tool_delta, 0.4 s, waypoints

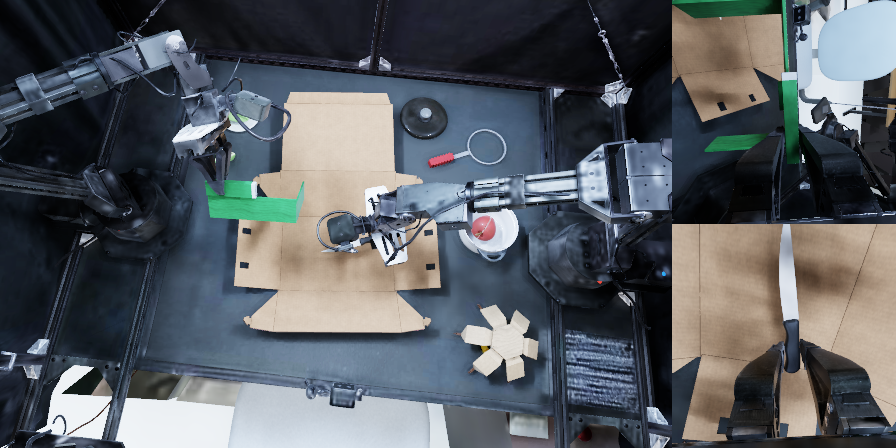R 87 851 225, -17 98 1, -23 -5 97, 14. L -184 655 262, 21 68 -70, -8 -70 -71, 12. Camera 897, 1 96 29, 100 -1 0

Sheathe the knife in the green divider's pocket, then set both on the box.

R407481375456492506486 L512499504499500500488
